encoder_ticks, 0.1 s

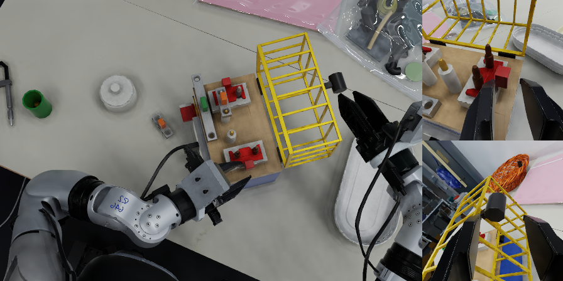R joints -58 -53 6 35 76 53 45, 412 -153 222, 63 77 -8, 56 -52 -64, 39. L joints -49 33 -49 -44 -74 41 65, 265 -38 143, 76 -56 -33, -59 -81 0, 23. Camera 101 -53 940, 24 9 -97, 37 -93 0
1388,1444,2112,2446,2912,2648,2563,39,1492,2427,1492,1548,1200,2511,2792,23

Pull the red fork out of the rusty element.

1388,1444,2112,2446,2912,2648,2563,40,1482,2414,1487,1583,1222,2504,2768,22
